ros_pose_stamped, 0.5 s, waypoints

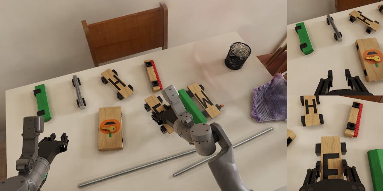R 476 -171 60, 78 16 -60, 23 -97 3, 46. L 459 189 138, 75 -27 -60, -31 -95 4, 29. Camera 121 20 811, 50 -18 -85, -33 -94 0
right_pose: {position: {x: 0.4757, y: -0.1709, z: 0.0600}, orientation: {x: -0.887, y: -0.109, z: -0.446, w: 0.037}}
right_gripper: {position: 0.0459}
left_pose: {position: {x: 0.4590, y: 0.1895, z: 0.1377}, orientation: {x: 0.885, y: -0.132, z: 0.437, w: 0.090}}
left_gripper: {position: 0.0287}

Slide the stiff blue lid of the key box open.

right_pose: {position: {x: 0.4674, y: -0.1603, z: 0.0864}, orientation: {x: -0.852, y: -0.154, z: -0.500, w: -0.011}}
right_gripper: {position: 0.0000}
left_pose: {position: {x: 0.4488, y: 0.1625, z: 0.1697}, orientation: {x: 0.873, y: -0.217, z: 0.416, w: 0.134}}
left_gripper: {position: 0.0138}
